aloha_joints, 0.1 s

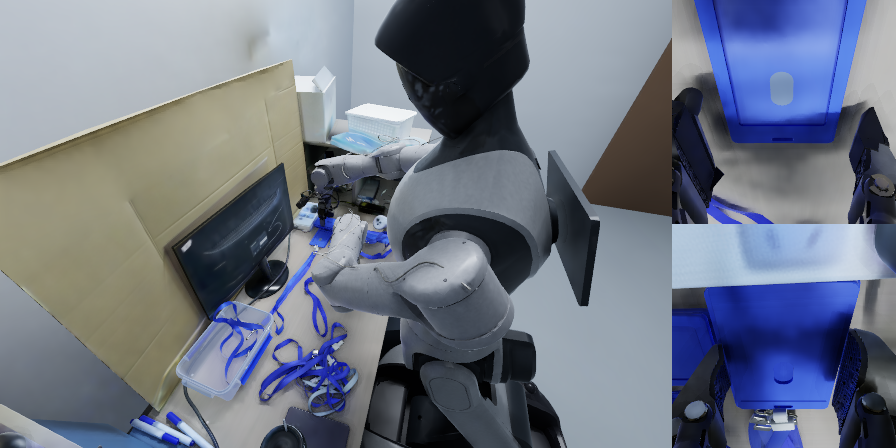R joints -21 -47 14 -39 -12 -4 68, 476 -466 29, 0 0 -100, 2 -100 0, 64. L joints 30 -110 6 -54 38 -10 -74, 266 -159 16, 0 0 -100, -100 0 0, 79. Camera 72 552 856, 26 -75 -61, -94 -33 0
[0.517, -1.923, 0.105, -0.936, 0.656, -0.181, -1.289, 0.66, -0.369, -0.813, 0.242, -0.683, -0.209, -0.071, 1.191, 0.53]

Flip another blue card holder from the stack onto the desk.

[0.511, -1.919, 0.102, -0.951, 0.652, -0.176, -1.299, 0.66, -0.366, -0.804, 0.244, -0.700, -0.208, -0.066, 1.198, 0.49]
